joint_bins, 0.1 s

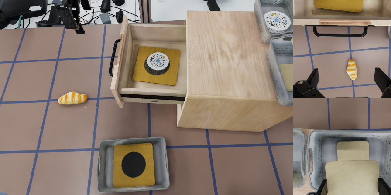R joints 70 -98 80 -73 -90 71, 443 -395 450, 0 0 -100, -100 -1 0, 79. L joints -97 -110 -55 -106 90 89, 598 161 424, 0 0 -100, -100 10 0, 88. Camera 175 -26 807, 42 4 -91, -2 -100 -5

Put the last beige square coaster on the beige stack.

128 128 128 128 128 128 198 128 128 128 128 128 128 255
